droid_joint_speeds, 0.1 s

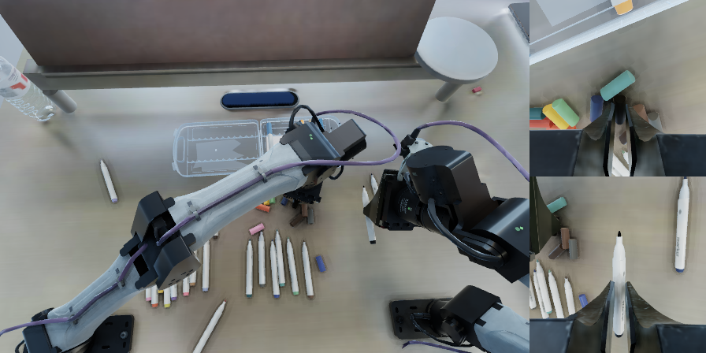R joints 32 60 41 -37 4 35, 208 -221 97, 50 22 -84, 0 -97 -26, 11. L joints -59 155 150 -76 -7 -39, 262 -88 16, 18 -7 -98, -34 -94 1, 11. Camera 80 4 646, 35 -3 -94, -5 -100 1

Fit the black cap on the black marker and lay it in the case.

[0.00, 0.00, 0.00, 0.00, 0.00, 0.00, 1.00, 0.00, -0.18, -0.20, 0.12, 0.01, 0.00, 1.00]
